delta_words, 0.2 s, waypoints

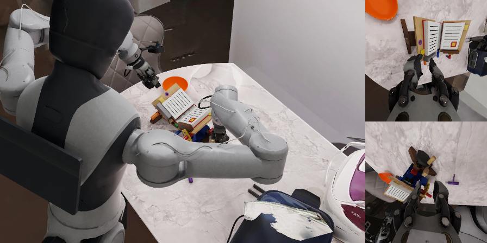R 126 1248 1134, -5 95 31, -4 31 -95, 32. L -105 1179 1335, 53 85 -5, 61 -41 -68, 15. Camera 1398, 0 72 69, 100 0 0

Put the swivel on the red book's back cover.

R left 6 down 9 near 11 tipnear 2 cw 9 tipleft 1 open 1 L right 0 tipaway 0 close 1
